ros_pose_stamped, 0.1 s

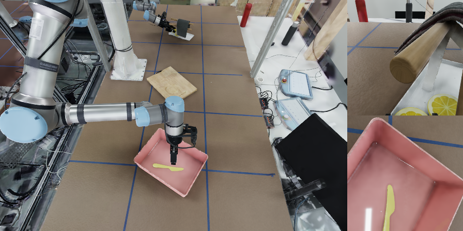R 412 -806 169, 1 -34 -94, 2 -94 34, 87. L 329 594 24, 88 4 -48, 4 -100 1, 57. Camera 434 -1137 996, -4 57 -82, 100 7 0
right_pose: {position: {x: 0.4119, y: -0.8059, z: 0.1689}, orientation: {x: 0.985, y: 0.011, z: 0.004, w: 0.174}}
right_gripper: {position: 0.0871}
left_pose: {position: {x: 0.3286, y: 0.5935, z: 0.0237}, orientation: {x: -0.859, y: -0.021, z: -0.512, w: 0.009}}
left_gripper: {position: 0.0569}

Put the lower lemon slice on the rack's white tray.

right_pose: {position: {x: 0.4118, y: -0.8058, z: 0.1690}, orientation: {x: 0.985, y: 0.011, z: 0.004, w: 0.174}}
right_gripper: {position: 0.0876}
left_pose: {position: {x: 0.3285, y: 0.5933, z: 0.0240}, orientation: {x: -0.858, y: -0.021, z: -0.512, w: 0.008}}
left_gripper: {position: 0.0229}
